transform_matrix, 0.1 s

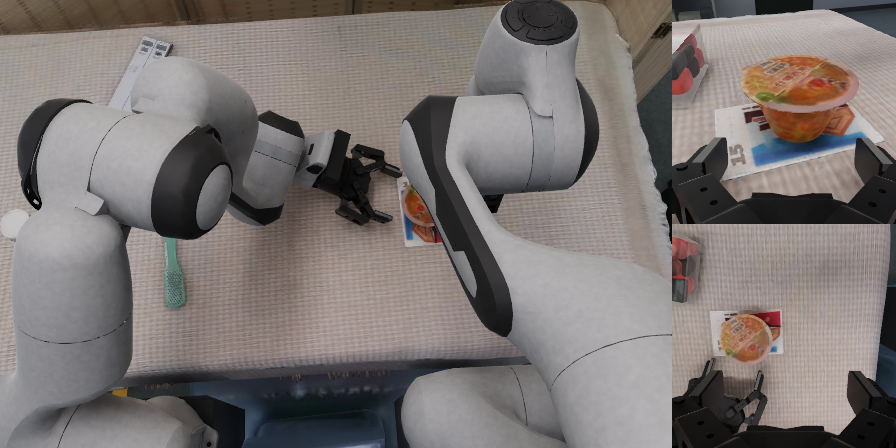R 322 -255 296, -3 -2 -100, -100 0 3, 85. L 409 -169 30, -26 -89 -37, -96 28 0, 85. Camera -24 -49 1087, 34 -1 -94, -5 -100 -1
right matrix: -0.003 -0.999 -0.034 0.322 -1.000 0.003 -0.017 -0.255 0.017 0.034 -0.999 0.296; gripper: 0.085
left matrix: -0.104 -0.959 -0.263 0.409 -0.358 0.283 -0.890 -0.169 0.928 0.002 -0.373 0.030; gripper: 0.085

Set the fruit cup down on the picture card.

left matrix: -0.103 -0.957 -0.272 0.412 -0.356 0.291 -0.888 -0.136 0.929 0.005 -0.371 0.078
